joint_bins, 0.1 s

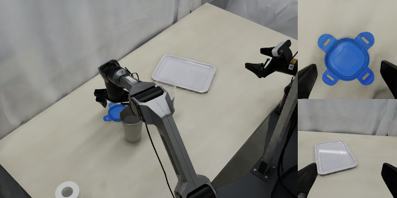R joints -1 -2 -1 -2 21 -3, 177 -298 198, 97 0 -26, 2 -100 6, 99. L joints -15 136 -114 -9 63 47, 486 136 52, 10 -15 -98, -85 -52 -1, 99. Camera -183 667 964, 48 -50 -72, -73 -69 -1

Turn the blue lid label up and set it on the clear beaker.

128 128 128 128 128 128 255 128 129 127 128 128 128 255
